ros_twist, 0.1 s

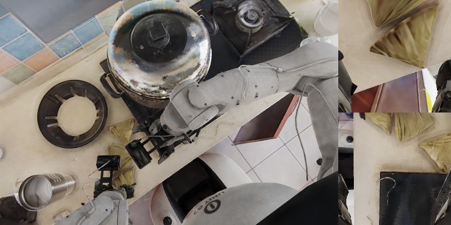R 310 53 165, -3 63 -78, 100 4 0, 116. L 266 217 66, 21 0 -98, -54 -84 -12, 106. Camera 248 16 870, 16 -11 -98, -56 -83 0

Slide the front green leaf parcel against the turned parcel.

right_twist: {linear: {x: 0.000, y: 0.000, z: 0.000}, angular: {x: 0.00, y: 0.00, z: 0.00}}
right_gripper: {position: 0.117}
left_twist: {linear: {x: 0.062, y: -0.029, z: 0.180}, angular: {x: -0.24, y: 0.13, z: -0.03}}
left_gripper: {position: 0.120}
